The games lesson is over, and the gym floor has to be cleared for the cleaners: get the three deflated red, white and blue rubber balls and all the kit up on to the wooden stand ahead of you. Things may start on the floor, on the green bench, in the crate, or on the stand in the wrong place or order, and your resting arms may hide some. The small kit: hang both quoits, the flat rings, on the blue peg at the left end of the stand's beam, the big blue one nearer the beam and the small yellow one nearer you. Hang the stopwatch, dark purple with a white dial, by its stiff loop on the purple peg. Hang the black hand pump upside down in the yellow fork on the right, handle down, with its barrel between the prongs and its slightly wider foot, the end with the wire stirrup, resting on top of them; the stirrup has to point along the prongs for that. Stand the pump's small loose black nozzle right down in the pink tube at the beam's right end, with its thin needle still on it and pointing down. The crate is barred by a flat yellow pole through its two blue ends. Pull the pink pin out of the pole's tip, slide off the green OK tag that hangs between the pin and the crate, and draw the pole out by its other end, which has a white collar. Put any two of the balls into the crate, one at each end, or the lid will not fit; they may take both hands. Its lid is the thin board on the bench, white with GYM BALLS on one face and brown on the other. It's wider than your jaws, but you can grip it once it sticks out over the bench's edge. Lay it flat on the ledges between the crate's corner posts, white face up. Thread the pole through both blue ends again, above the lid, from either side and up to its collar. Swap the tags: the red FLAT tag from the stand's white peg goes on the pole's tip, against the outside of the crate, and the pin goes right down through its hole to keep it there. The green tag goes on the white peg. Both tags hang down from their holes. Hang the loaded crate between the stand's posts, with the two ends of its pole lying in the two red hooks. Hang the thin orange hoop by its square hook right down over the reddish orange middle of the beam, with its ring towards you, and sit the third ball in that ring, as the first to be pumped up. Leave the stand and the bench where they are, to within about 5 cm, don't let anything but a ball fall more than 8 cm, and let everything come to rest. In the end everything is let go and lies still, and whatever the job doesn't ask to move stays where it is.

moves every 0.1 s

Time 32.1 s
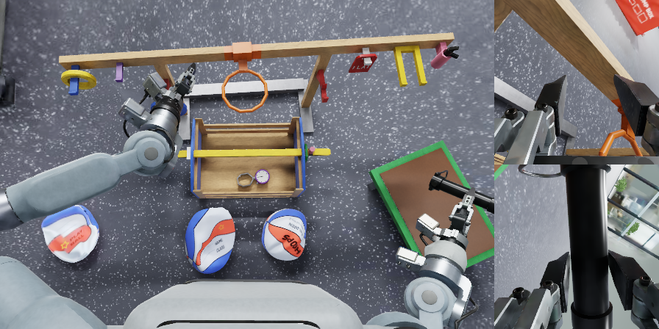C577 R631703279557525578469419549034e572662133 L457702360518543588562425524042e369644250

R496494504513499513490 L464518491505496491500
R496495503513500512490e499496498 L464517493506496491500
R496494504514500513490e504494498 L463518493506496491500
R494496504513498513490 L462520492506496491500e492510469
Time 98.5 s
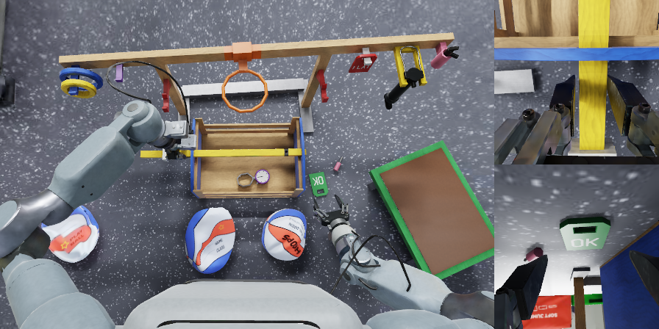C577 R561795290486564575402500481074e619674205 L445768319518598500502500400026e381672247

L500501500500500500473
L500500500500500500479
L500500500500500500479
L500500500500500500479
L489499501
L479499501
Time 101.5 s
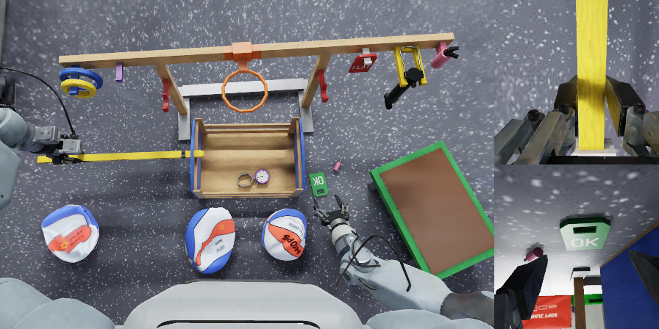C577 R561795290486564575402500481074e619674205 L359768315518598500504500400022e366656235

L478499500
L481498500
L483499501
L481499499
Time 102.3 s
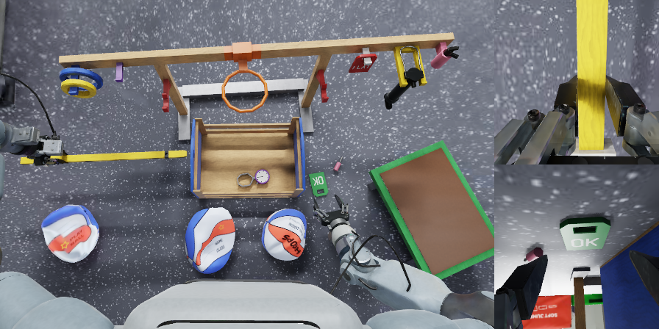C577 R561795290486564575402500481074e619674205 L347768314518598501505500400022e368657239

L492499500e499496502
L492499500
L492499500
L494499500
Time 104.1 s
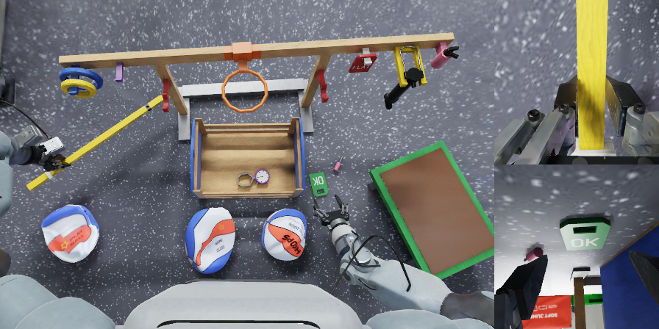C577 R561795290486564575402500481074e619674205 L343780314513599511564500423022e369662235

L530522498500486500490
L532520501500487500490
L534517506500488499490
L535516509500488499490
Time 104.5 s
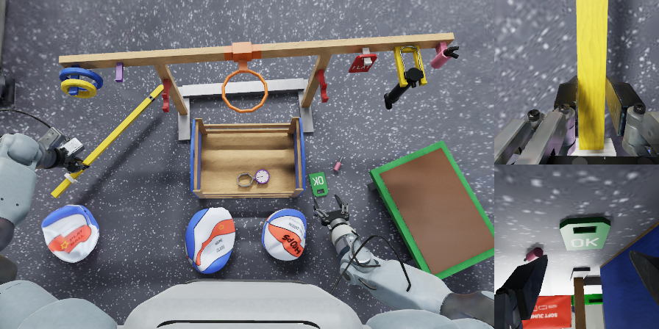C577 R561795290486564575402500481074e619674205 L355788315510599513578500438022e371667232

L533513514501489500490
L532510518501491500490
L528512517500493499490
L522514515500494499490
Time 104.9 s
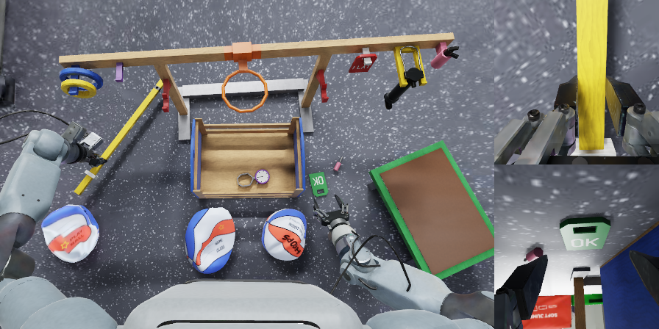C577 R561795290486564575402500481074e619674205 L367794321509599514585500448022e375673234

L509508508500496500490
L502508504
L500512504501498500490
L502515503
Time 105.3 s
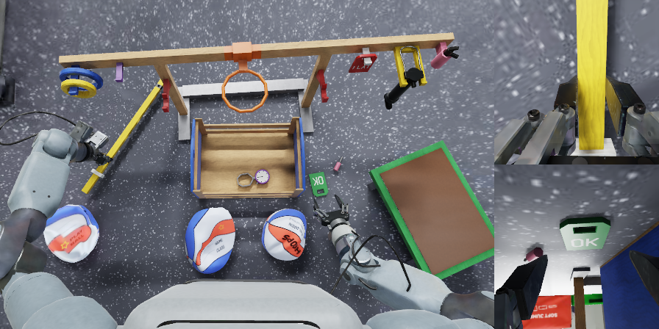C577 R561795290486564575402500481074e619674205 L368798323508599514587500450022e379675237

L500513501
L497510501
L498506500
L499505500
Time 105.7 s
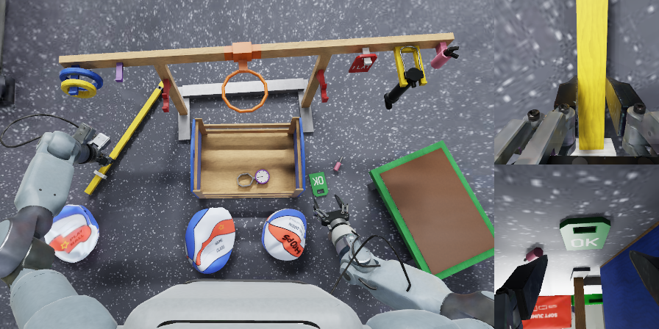C577 R561795290486564575402500481074e619674205 L369802323508599515587500451022e381677239

L499506501
L499507501
L499507501
L499506501
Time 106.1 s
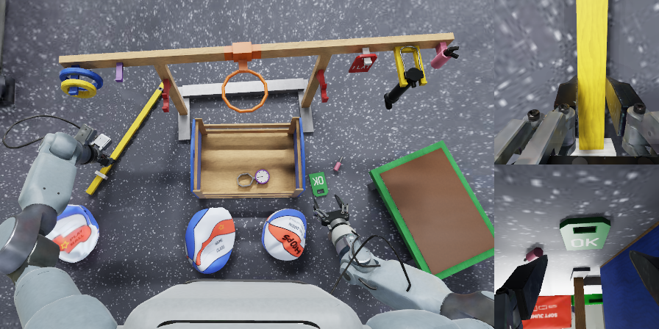C577 R561795290486564575402500481074e619674205 L369805323508599515587500451022e383679240

L499503501
hold
hold
hold
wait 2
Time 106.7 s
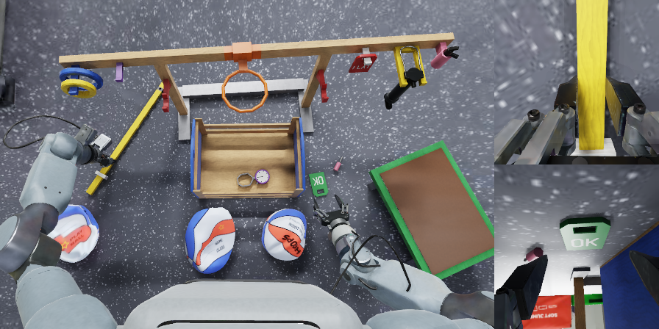C577 R561795290486564575402500481074e619674205 L368805323508599515587500451022e384679241

L500500500500500500520
L500500500500500500520
L500500500500500500517
L500501499500500500505
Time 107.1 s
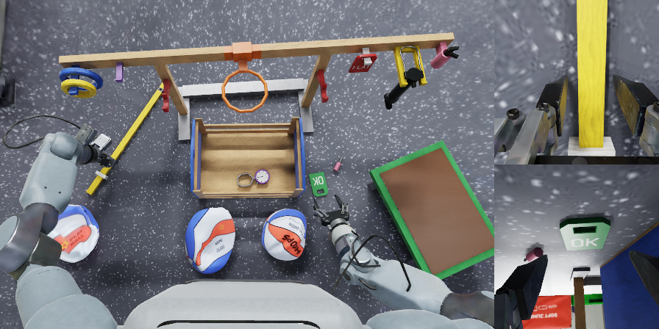C577 R561795290486564575402500481074e619674205 L368805323508599515587500451040e384679241

L500501499
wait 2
L499488498
L498476496
L499466497
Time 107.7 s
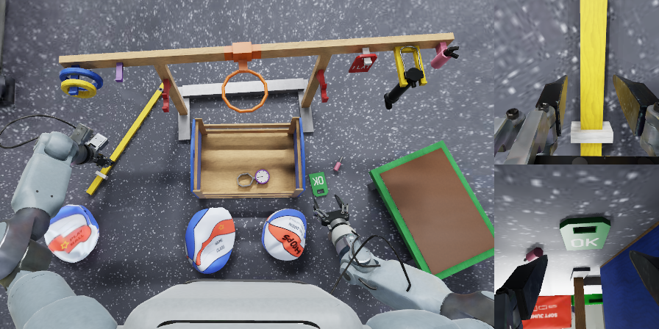C577 R561795290486564575402500481074e619674205 L367799321508599514588500452041e379676236

L504465497
L516468496503505497531
L525472495505508495531
L531478493505510494521
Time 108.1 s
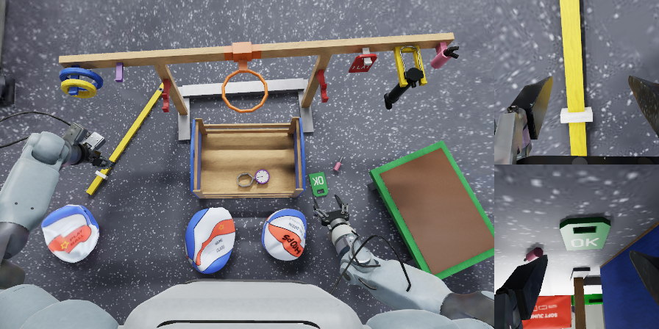C577 R561795290486564575402500481074e619674205 L373787320513597518584499446069e371670227

L533480494506510494505
L533481493506509494500
L532481492505509494500
L532481492505510494500
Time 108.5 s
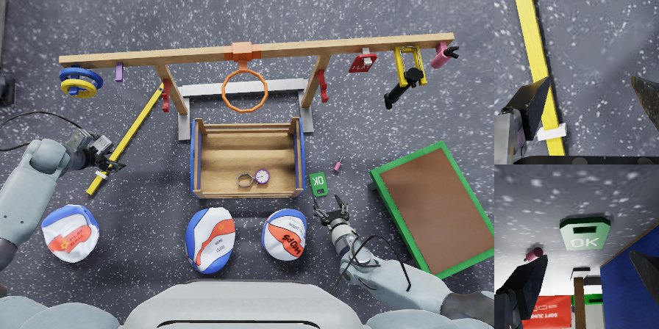C577 R561795290486564575402500481074e619674205 L385780317524594524576497435071e367665220

L532481493506510494500
L532481492505509494500
L532481492505509494500
L532481493506510494500
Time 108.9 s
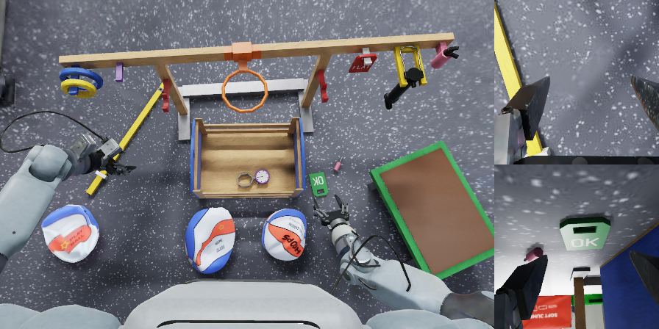C577 R561795290486564575402500481074e619674205 L398772315535589528567497426071e364661216

L531482492506509494500
L531481492505509494500
L531481492505509494500
L532481493505510494500
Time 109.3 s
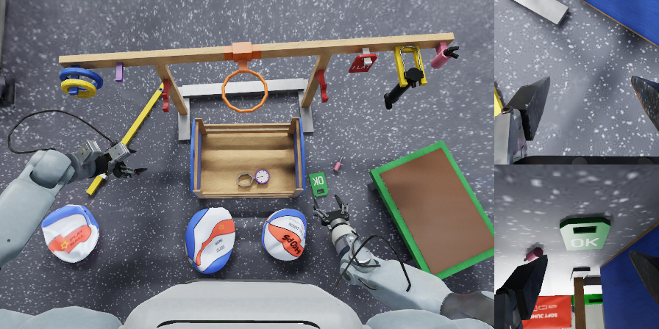C577 R561795290486564575402500481074e619674205 L411765313546584530556498417071e362658213

L532483492505510495500
L533484493505510496500
L533486494504510496500
L535488495504511497500
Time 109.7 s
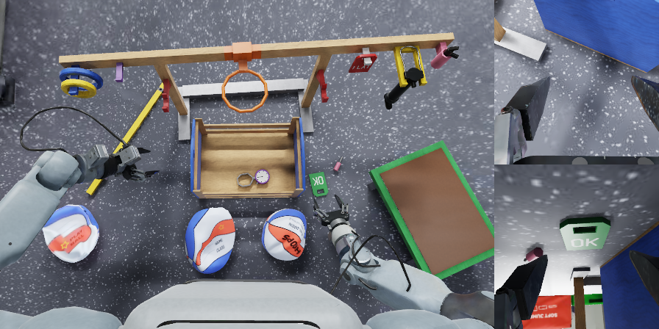C577 R561795290486564575402500481074e619674205 L423759311555579528544501410071e362657213

L536489497504511497500
L538490498503511498500
L537492500503512499500
L538493501502512500500
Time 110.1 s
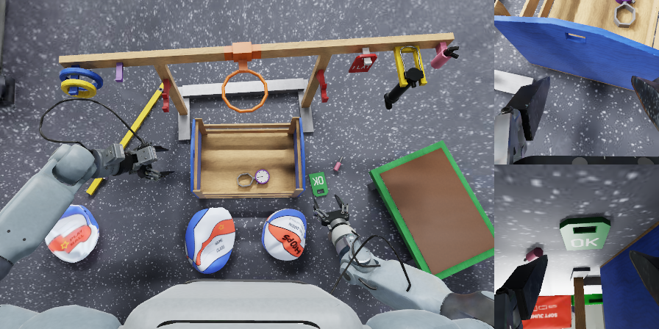C577 R561795290486564575402500481074e619674205 L438756310560577522529504404071e364661216

L537494502502511501500
L537496502502511501500
L538498501502511501500
L537502501501511501500
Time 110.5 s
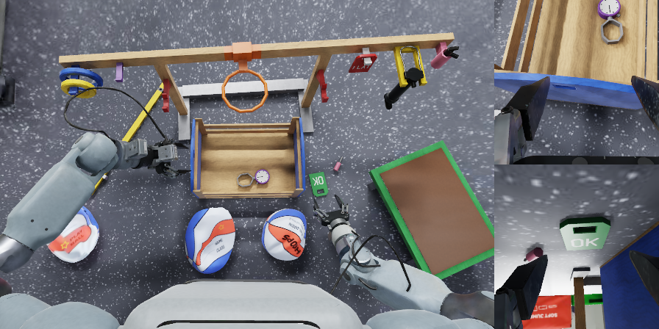C577 R561795290486564575402500481074e619674205 L452756311561578514513507401071e369668223

L536504500501510502500
L533508501500508502500e520521517
L533511499500508502500e521521517
L531515500499506502500
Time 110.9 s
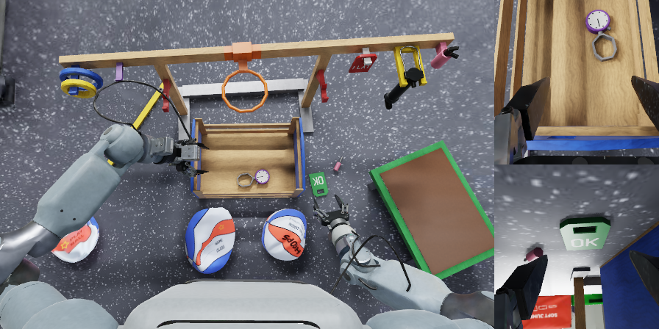C577 R561795290486564575402500481074e619674205 L466760311560579507501508400071e377676231

L529517499499506503500
L527520498499505503500
L526522497498504503500
L525524496497503503500
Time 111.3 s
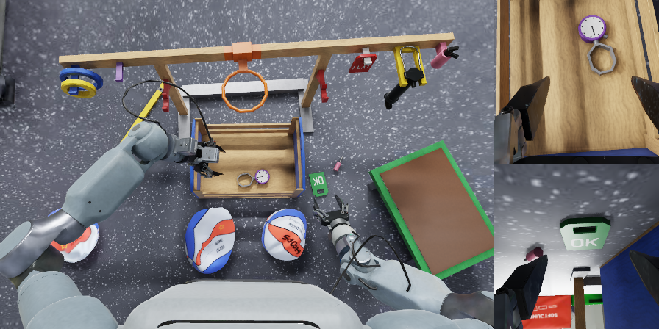C577 R561795290486564575402500481074e619674205 L478768311557582501493506400071e386682238

L525524497498503503500
L524524497498503503500
L524524497498503503500
L524524498498504503500
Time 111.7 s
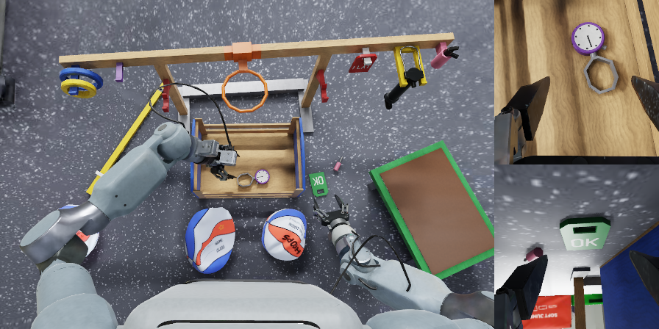C577 R561795290486564575402500481074e619674205 L488776310555584497489504401071e394687243

L524525498498504503500
L523525498498503503500
L521524497498502503500
L512515498
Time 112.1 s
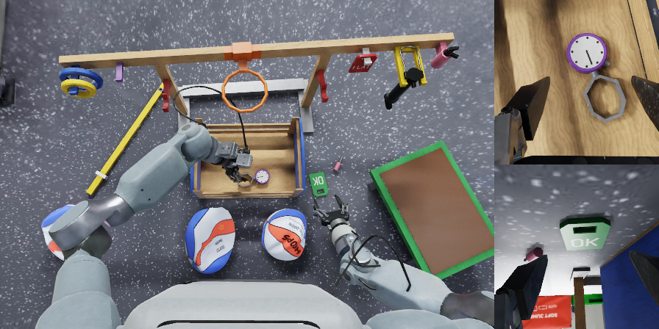C577 R561795290486564575402500481074e619674205 L498786309551586493484501401071e405691249

L509514499500501501500
L508516500500501501500
L511515497
L507512499500501501500
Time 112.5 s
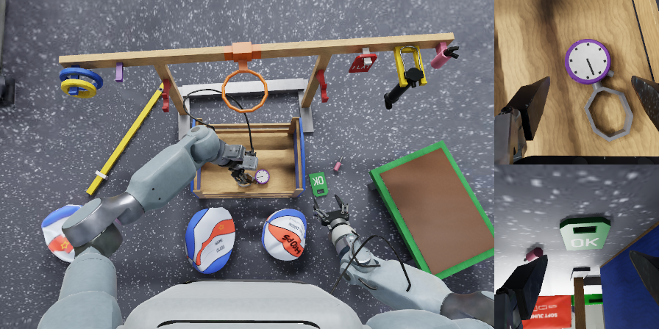C577 R561795290486564575402500481074e619674205 L503792308550586491483500401071e411693250

L504510500
L503509500
L502508500
L503507499
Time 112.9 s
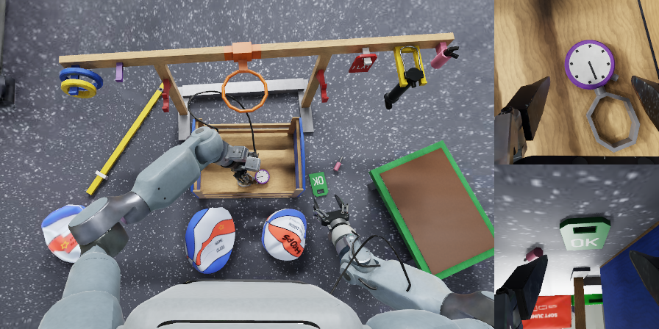C577 R561795290486564575402500481074e619674205 L504795308550586491482500402071e414693251

L503507499
L503507499
L502506499
L500503499
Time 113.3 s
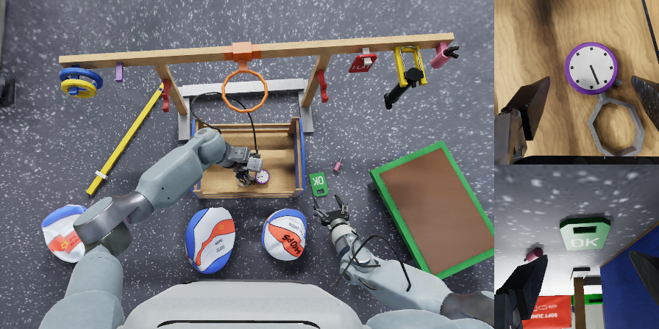C577 R561795290486564575402500481074e619674205 L506797308550586491482500402071e416694251

hold
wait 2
L503508498500499501500
L507514497500498501500
L510517495
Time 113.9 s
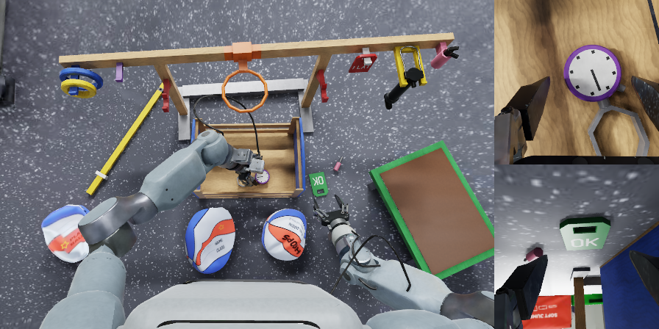C577 R561795290486564575402500481074e619674205 L507800308550586492484501401071e418695251

L508517496499498500500
L504511498499498500469
L500504498499499500469
L500500501500500500478
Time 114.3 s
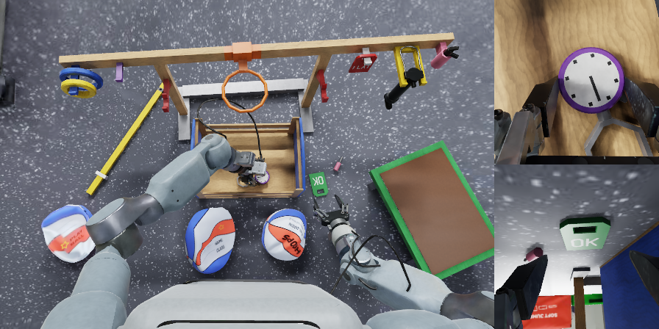C577 R561795290486564575402500481074e619674205 L509804307550586492485500401054e421696251

L501499501500500500487
L500499501500500500487
L501499501500500500487
L500491501
L500483500
L501477501
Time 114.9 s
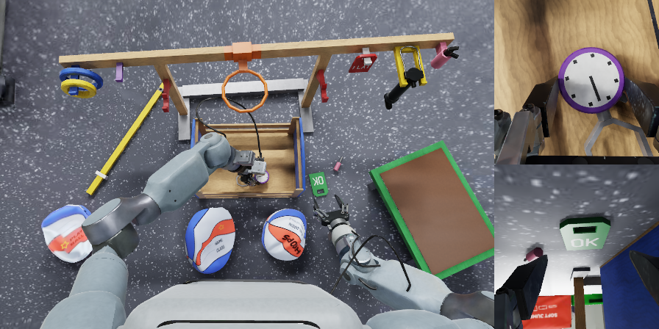C577 R561795290486564575402500481074e619674205 L509801307549587492486499401054e419695251

L503475501
L503476502
L502478502
L501487501
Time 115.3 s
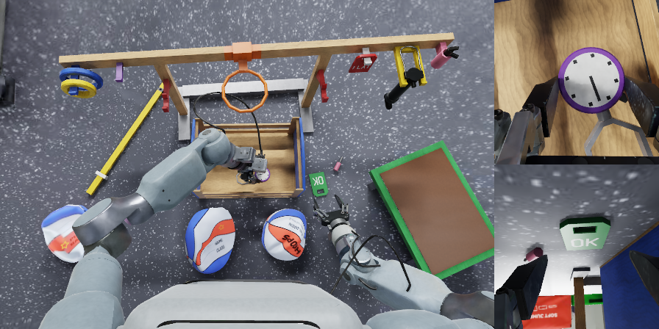C577 R561795290486564575402500481074e619674205 L509793307549587492485499401054e415694251

L501494500
hold
hold
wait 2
L492490502503503501490
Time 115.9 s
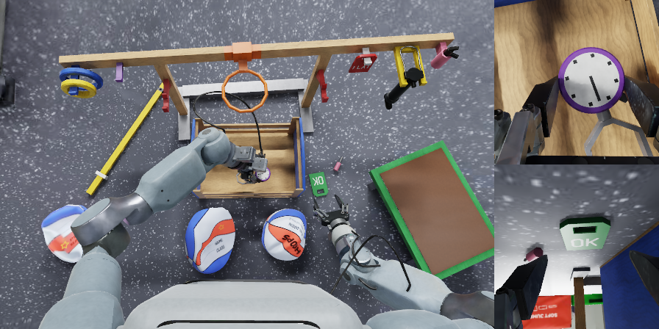C577 R561795290486564575402500481074e619674205 L509791307549587493485500401054e413693250

L483480504507506501490
L474467509511509502490
L470458509513512503490
L470453510515514503490
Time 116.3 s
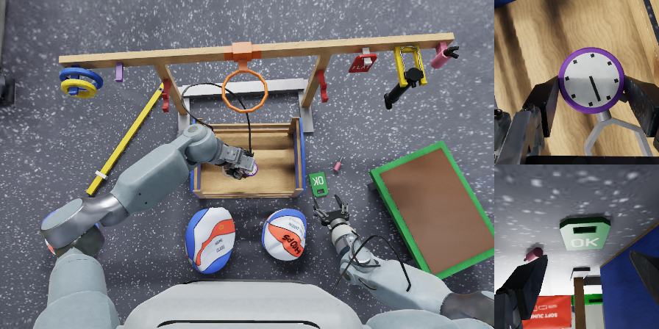C577 R561795290486564575402500481074e619674205 L496778310545590500472514405054e400687249

L470453509515514502490
L468454508514514503490
L466455509514513504490
L467460508514512504490
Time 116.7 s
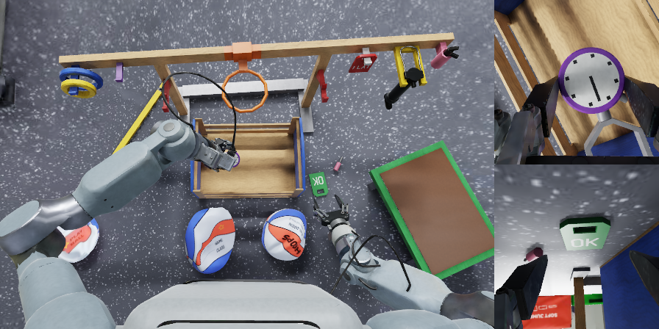C577 R561795290486564575402500481074e619674205 L483763313541591509455528415054e386677248

L466465506513512504490
L469472504510510504490
L472477504509508504490
L473481503508508505490
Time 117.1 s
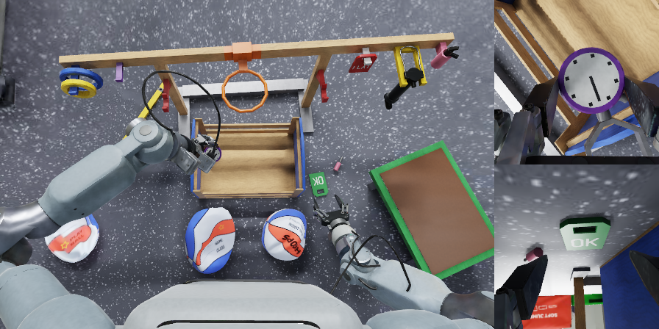C577 R561795290486564575402500481074e619674205 L468751315536592518441537429054e375666242

L472483503508508505490e484486486
L471484503508507505490e484486485
L470485502507507505490
L470485502508507505490
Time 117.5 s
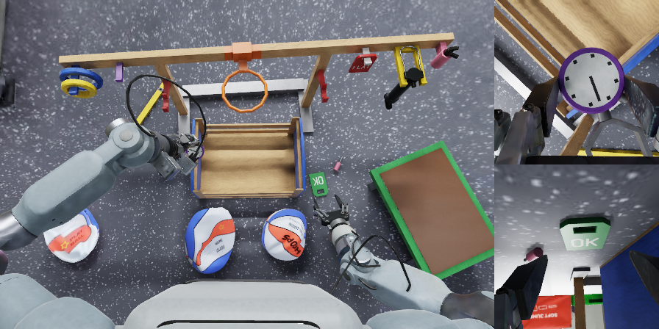C577 R561795290486564575402500481074e619674205 L455745316530592524430539439054e368659236

L470485504508507505490
L470485502507507506490
L470485503508507506490
L470484504508507505490
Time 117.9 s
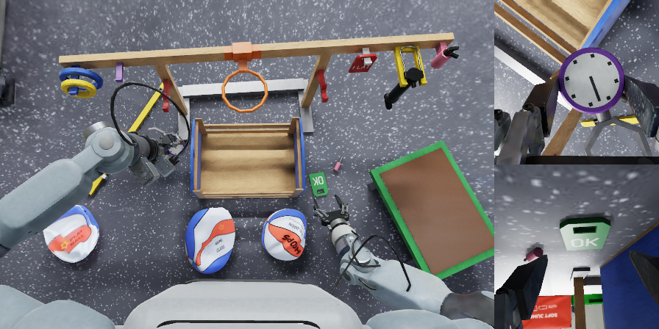C577 R561795290486564575402500481074e619674205 L443740317526592531423538450054e363651230

L470485502507507505490
L470486503508507506490
L470486503508507506490
L470487504509508508490
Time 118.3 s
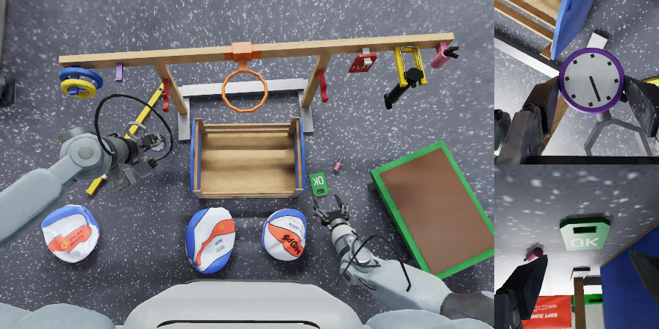C577 R561795290486564575402500481074e619674205 L431734318521590539415536462054e358642222

L470487507510508509490
L476489509510508511490
L478491512510507513490
L487494514510506513490
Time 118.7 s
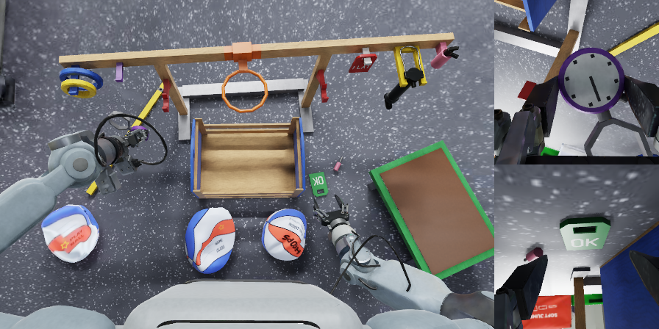C577 R561795290486564575402500481074e619674205 L418728324509585552405523479054e357637218

L491496517511505513490
L497498518510505513490
L497499518510505514490
L497498519511505514490
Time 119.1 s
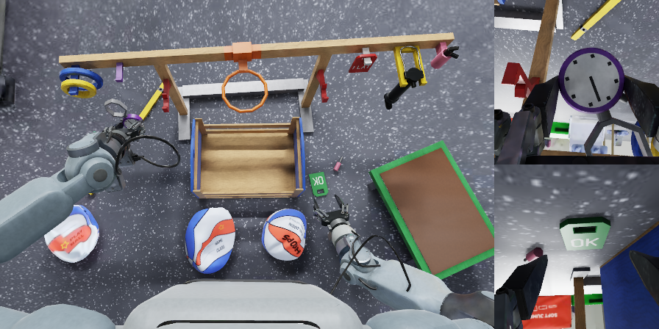C577 R561795290486564575402500481074e619674205 L414726333496576565401505488054e358641221

L496500518510505514490e506520506
L495500518510505514490e506520506
L494500518510504513490
L496502510505502507490
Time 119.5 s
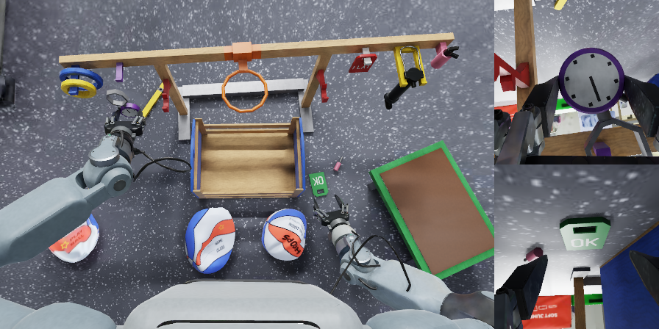C577 R561795290486564575402500481074e619674205 L412725340487564576401487494054e360648224

L497503508504502506490
L495499512506502509490
L496502510505502508490
L497502507504502506490
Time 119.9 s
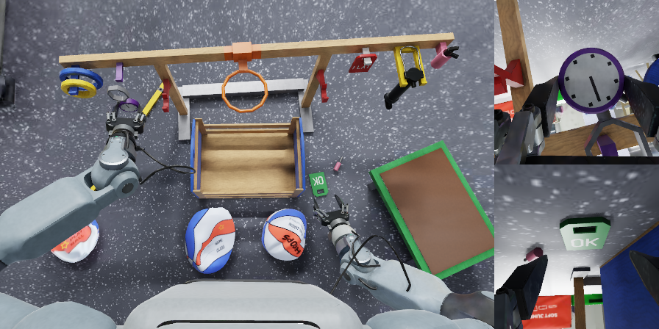C577 R561795290486564575402500481074e619674205 L411724344483556581403476496054e361650226

L496502506503501505490
L497502506503501504490
L497501507504501505490
L497501507504501505490
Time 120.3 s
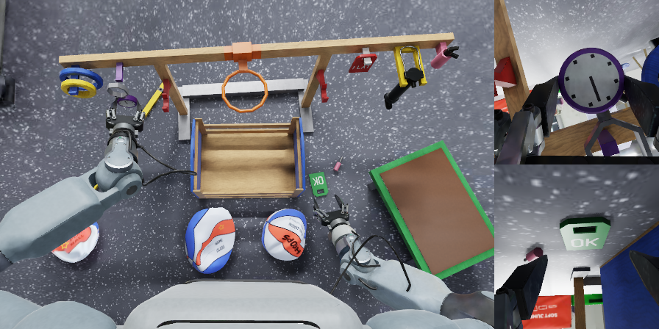C577 R561795290486564575402500481074e619674205 L410723347481550584405470496054e362652227

L498502504502501503490
L498502502
hold
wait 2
L502503505
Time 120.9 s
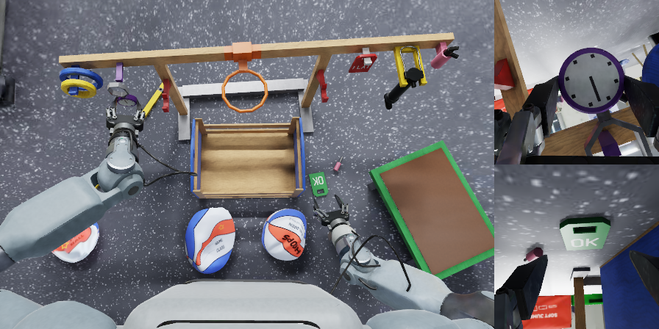C577 R561795290486564575402500481074e619674205 L409724348480549585405468496054e363653227

L504505510499500501490
L502503513
L499500514
L497499514
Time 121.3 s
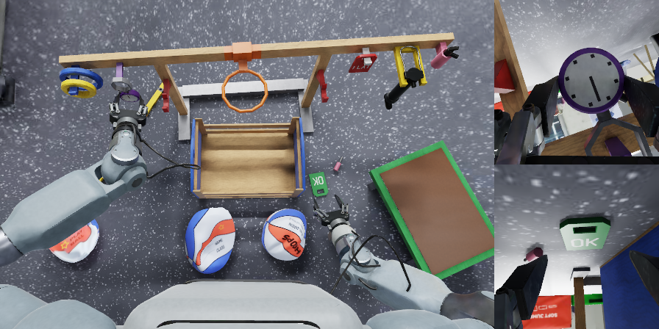C577 R561795290486564575402500481074e619674205 L410725353480550584406467497054e364656230

L498499515
L498499515
L498499515
L498499509
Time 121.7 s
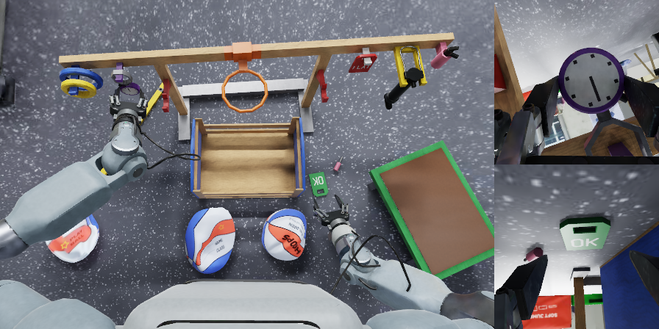C577 R561795290486564575402500481074e619674205 L410725358480550585406467497054e366657233

L498500507
L498502507
L499502508
L499504505
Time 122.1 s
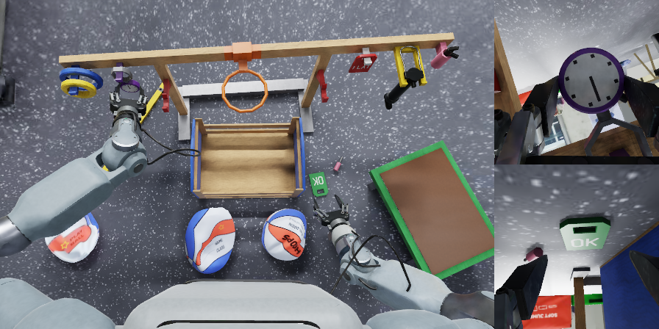C577 R561795290486564575402500481074e619674205 L409726360480550584406467497054e367658234

L499506502
L499507500
L500508499
L500505500
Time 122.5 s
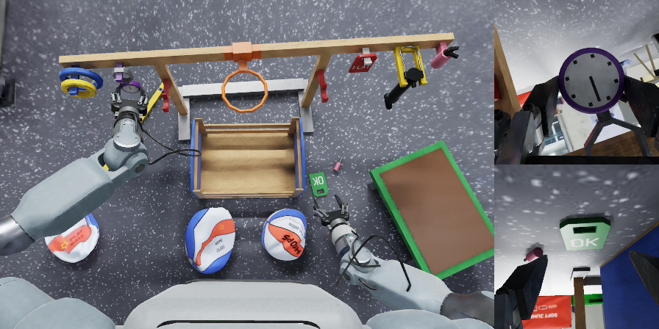C577 R561795290486564575402500481074e619674205 L409728361480549585406467496054e367659234

L500502500
hold
hold
L500501500500500500520
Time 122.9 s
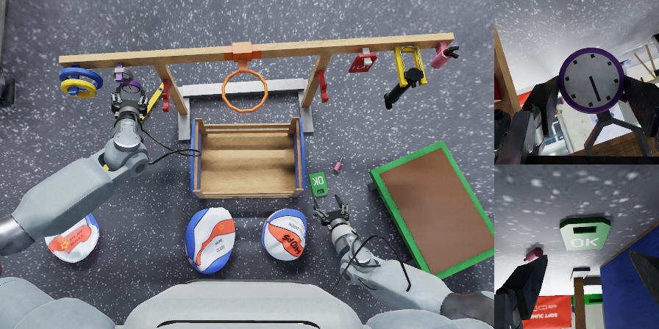C577 R561795290486564575402500481074e619674205 L409728361480549585406467496054e367659234

L500501500500500500520
L500501500500500500515
hold
hold
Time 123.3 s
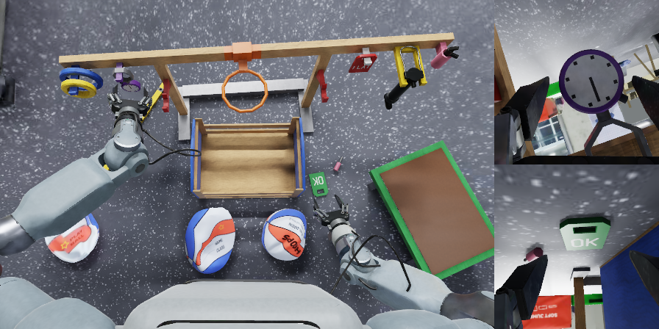C577 R561795290486564575402500481074e619674205 L409729361480549585406467496072e367659234

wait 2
L502495490
L504489481
L507485473
L509483471
